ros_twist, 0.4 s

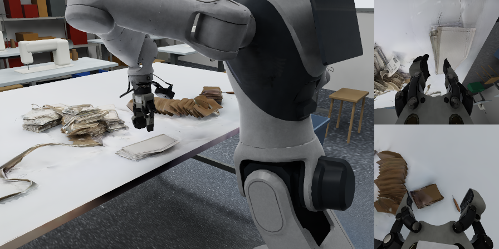R 454 -349 191, 77 20 -61, 27 -96 2, 121. L 302 219 57, -9 1 -100, -99 8 9, 32. Camera -472 891 451, 62 -70 -35, -75 -66 0

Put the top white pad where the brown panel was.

right_twist: {linear: {x: 0.000, y: 0.000, z: 0.000}, angular: {x: 0.00, y: 0.00, z: 0.00}}
right_gripper: {position: 0.121}
left_twist: {linear: {x: -0.003, y: 0.017, z: -0.019}, angular: {x: 0.00, y: 0.00, z: 0.00}}
left_gripper: {position: 0.032}
